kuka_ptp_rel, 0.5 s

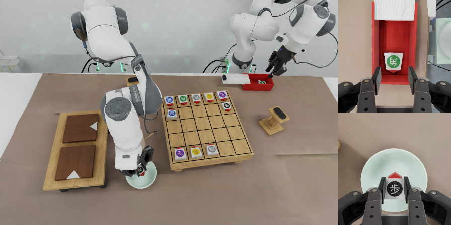R joints 19 45 -3 -63 6 116 -26, 749 -146 85, 11 10 -99, 68 -74 0, 30. L joints -28 -79 51 -168 38 97 75, 227 477 92, 0 -21 -98, -100 0 0, 44. Camera 1052 -54 873, -59 1 -81, 0 100 2

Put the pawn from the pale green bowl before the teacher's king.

R: PTP_REL {A1 -0.09, A2 0.08, A3 0.08, A4 0.34, A5 -0.06, A6 -0.23, A7 0.00}
R: GRIP(0.1)
L: GRIP(44.3)
